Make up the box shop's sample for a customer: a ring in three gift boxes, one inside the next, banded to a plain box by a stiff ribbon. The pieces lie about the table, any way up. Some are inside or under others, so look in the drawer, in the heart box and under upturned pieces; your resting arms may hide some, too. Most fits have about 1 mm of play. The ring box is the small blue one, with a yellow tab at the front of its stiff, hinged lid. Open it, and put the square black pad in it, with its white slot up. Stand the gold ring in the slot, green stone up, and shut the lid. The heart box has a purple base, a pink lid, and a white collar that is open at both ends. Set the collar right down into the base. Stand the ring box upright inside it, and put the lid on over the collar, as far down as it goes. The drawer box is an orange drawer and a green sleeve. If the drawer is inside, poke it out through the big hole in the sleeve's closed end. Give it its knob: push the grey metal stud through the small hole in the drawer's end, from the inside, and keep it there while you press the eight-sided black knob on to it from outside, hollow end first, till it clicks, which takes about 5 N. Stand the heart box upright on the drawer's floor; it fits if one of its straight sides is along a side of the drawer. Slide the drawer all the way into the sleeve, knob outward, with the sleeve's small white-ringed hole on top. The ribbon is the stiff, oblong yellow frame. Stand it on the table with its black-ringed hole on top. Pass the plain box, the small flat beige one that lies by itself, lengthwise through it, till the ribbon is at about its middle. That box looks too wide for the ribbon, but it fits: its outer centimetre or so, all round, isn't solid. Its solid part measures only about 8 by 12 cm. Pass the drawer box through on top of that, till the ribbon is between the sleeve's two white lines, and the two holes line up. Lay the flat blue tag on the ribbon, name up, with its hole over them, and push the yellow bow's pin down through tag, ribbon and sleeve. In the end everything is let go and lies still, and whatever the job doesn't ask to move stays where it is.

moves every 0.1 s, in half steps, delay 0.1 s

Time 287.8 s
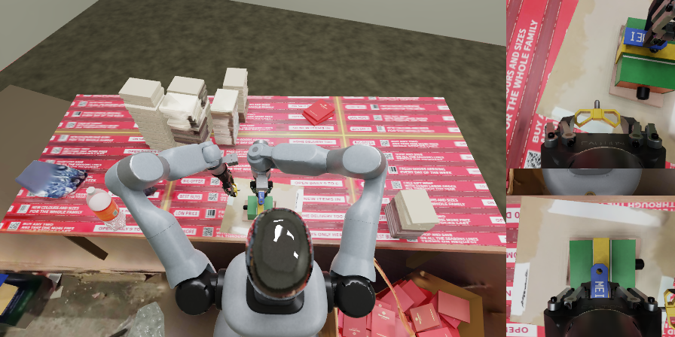C556 R504773395503600500400503501025e577662361 L468778408526597505515501401066e416650345

R496500498
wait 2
R494504500
R493508501
R493506501
R494502500
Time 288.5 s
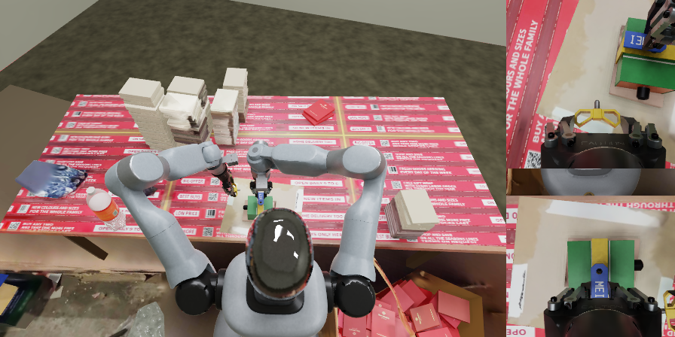C556 R503774395503600500400503501025e578663362 L468778408526597505515501401066e416650345

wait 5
R500504500
R500508500
R502510499
R503510500e508520506
R503506500e508518506
